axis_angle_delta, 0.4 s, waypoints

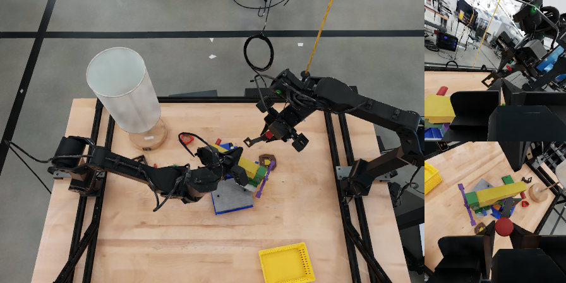R 102 -136 235, -18 51 -84, 70 67 25, 20. L 45 -51 262, 70 -70 -15, -54 -66 52, 0. Camera -271 15 1049, 40 1 -92, 1 -100 -1

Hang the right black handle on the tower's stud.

right position: -1.3 -3.4 -3.3; rotation: -0.52 0.24 0.82 16.6; gripper: 0.0
left position: -2.3 -1.2 -2.0; rotation: 0.78 -0.21 -0.60 17.4
